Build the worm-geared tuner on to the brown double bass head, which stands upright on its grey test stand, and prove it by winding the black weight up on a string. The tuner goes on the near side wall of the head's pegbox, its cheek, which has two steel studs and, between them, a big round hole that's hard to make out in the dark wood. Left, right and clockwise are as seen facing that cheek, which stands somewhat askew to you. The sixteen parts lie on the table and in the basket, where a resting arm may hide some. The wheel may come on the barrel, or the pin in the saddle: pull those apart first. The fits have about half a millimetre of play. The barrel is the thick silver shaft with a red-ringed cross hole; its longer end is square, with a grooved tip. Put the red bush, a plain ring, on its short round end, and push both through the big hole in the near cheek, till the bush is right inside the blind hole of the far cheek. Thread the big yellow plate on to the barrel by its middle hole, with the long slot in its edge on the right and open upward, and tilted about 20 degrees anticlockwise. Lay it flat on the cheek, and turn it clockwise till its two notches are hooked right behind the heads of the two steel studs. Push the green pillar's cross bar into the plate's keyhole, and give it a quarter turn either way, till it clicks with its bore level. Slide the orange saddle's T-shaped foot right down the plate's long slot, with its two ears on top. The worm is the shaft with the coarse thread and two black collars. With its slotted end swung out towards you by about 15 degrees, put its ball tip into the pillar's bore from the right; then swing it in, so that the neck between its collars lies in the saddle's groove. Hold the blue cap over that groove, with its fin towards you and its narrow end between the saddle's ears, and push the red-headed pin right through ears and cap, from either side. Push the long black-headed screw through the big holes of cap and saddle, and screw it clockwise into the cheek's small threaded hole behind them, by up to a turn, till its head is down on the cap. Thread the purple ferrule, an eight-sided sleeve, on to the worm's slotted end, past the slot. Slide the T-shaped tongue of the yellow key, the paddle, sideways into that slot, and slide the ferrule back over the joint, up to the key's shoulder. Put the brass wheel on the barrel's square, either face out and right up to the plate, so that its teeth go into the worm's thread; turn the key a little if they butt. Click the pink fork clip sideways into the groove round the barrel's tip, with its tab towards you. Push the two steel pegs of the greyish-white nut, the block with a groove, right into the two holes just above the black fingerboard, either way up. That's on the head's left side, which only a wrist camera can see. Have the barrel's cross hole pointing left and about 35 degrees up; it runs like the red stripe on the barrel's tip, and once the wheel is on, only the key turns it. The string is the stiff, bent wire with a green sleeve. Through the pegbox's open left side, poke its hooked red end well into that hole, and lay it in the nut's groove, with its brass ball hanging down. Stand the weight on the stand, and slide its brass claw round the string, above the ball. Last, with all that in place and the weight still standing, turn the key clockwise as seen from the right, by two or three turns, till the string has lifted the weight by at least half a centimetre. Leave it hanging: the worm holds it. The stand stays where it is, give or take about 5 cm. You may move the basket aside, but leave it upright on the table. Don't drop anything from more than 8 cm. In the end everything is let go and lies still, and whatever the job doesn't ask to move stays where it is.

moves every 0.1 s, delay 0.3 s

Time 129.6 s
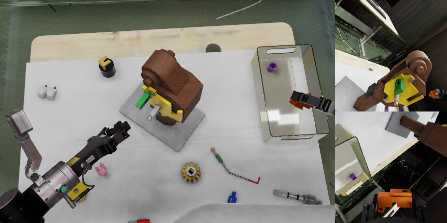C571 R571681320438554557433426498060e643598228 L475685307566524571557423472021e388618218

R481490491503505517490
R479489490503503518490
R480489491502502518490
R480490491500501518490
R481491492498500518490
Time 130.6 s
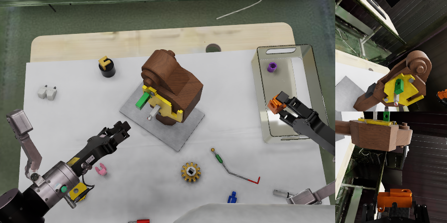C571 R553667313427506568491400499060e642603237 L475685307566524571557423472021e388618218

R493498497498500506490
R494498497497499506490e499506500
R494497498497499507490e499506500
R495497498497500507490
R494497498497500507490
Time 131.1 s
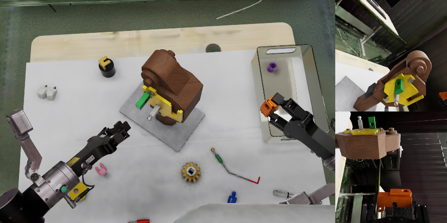C571 R549665312426499567505400503060e641605240 L475685307566524571557423472021e388618218

R494495498497500507490
R496497499499499505490
R498498499
hold
hold
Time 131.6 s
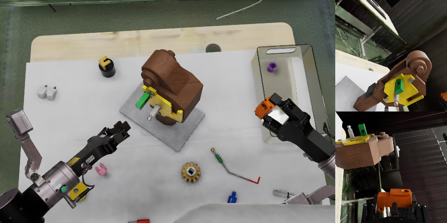C571 R547663311427493568516402508060e641607241 L475685307566524571557423472021e388618218

hold
R494496499496500507490
R489492497492499514490
R485492495491499517490
R486493496491499517490
R486493496490499516490
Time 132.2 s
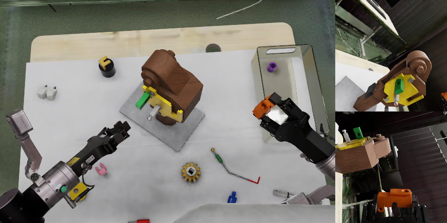C571 R544662310428489568529406515060e640609243 L475685307566524571557423472021e388618218

R488494497489499516490
R487494496489499516490
R488494496489499515490
R488494496489499515490
R488495497488499515490e497511500
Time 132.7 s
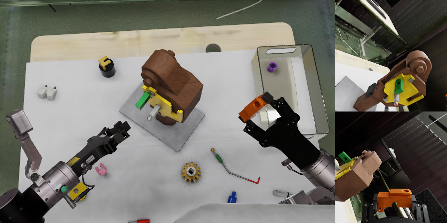C571 R539659309431482570552421531060e638614247 L475685307566524571557423472021e388618218

R488496497488499515490e497512498
R489497497487500514490
R488498497487499514490
R488496497487499514490
R488497498487499514490
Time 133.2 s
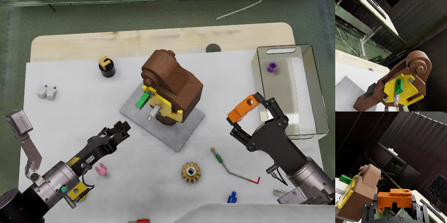C571 R534657307436481574570446547060e636618249 L475685307566524571557423472021e388618218

R488497498487499514490
R488498498487499514490
R488498498487498514490
R487499498487498514490e496510499
R488498498487499514490e496510499
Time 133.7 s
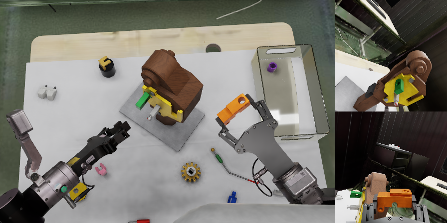C571 R528656307440484578580479557060e634622251 L475685307566524571557423472021e388618218

R489499498487499514490
R488500498487498513490
R487500499487498513490
R487499500487499514490
R487500500487499514490
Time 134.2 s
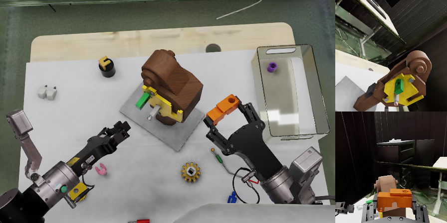C571 R523657306442490581580514559060e631626253 L475685307566524571557423472021e388618218

R487500500488498514490
R487500500488498514490
R487501500488498514490
R486502500488498514490
R486503500488498514490e493510501
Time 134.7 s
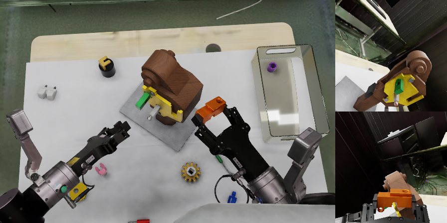C571 R517658307442497582570550551060e627630256 L475685307566524571557423472021e388618218

R486503500488498514490e494512498
R488504502488499514490
R487504502488499515490
R487505502489499515490
R487505502490499515490e493518489
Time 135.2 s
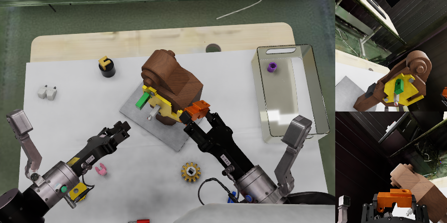C571 R511661307440501580554575539060e624635257 L475685307566524571557423472021e388618218

R487506503489500515490e493521482
R488509503488500515490
R487508503489500515490
R492504502494500509490
R493504501495500507490e495513485
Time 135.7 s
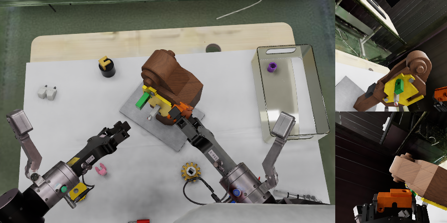C571 R504664308439502579530593521060e620642254 L475685307566524571557423472021e388618218

R493505503494500509490e495514482
R495506502493500510490
R497504501496500506490
R499503503497500505490
R500504504496500507490
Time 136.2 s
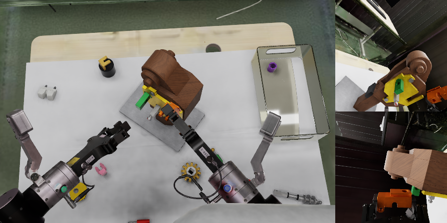C571 R500667309438502579513599508060e617648249 L475685307566524571557423472021e388618218

R502505505495501508490
R502505505495501508490
R501502503497500504490
hold
hold
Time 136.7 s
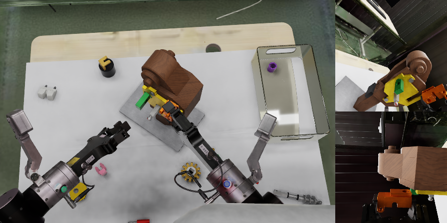C571 R500669311438501579501600499060e616650245 L475685307566524571557423472021e388618218

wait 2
R500499502501500501490
R501499503501499502490
R502500504
R503501504501500501490
R502501503
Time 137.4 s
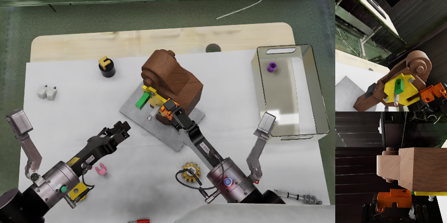C571 R500669312438500578499600500060e616650245 L475685307566524571557423472021e388618218

R501503502
hold
hold
hold
hold
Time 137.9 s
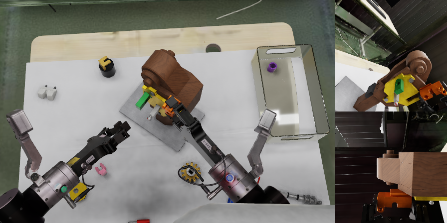C571 R501670313438499578498600500060e617650245 L475685307566524571557423472021e388618218

R500501499
R500502499500499499490
R500503499
R500503500
R500503500
R500503500
R500503499
R500503499
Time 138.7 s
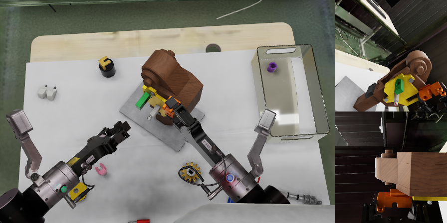C571 R501670313437499578499600501060e617650244 L475685307566524571557423472021e388618218

R500507499
R500511499
R500510499
R500511499
R500509500
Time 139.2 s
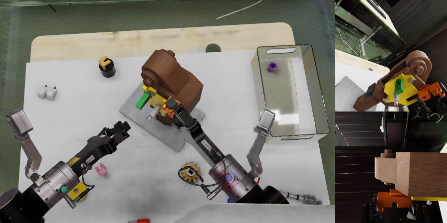C571 R501672313437498578498600501060e616650244 L475685307566524571557423472021e388618218

R500507499
R500508499
R500512499
R500512499
R500514499
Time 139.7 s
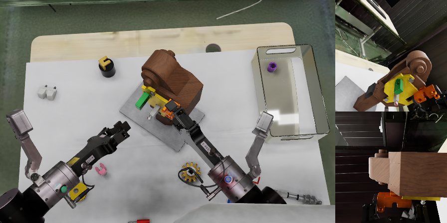C571 R501674313437498578498600502060e615651244 L475685307566524571557423472021e388618218

R500511499
R500507499
R500507499
R500508500e497504494
R500507500e497504494
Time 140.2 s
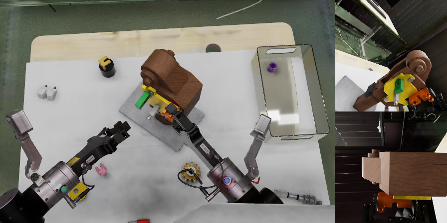C571 R501679313437499578499600501060e614652243 L475685307566524571557423472021e388618218

R500505500
R500503499
R500502499
R500502500
R500503500
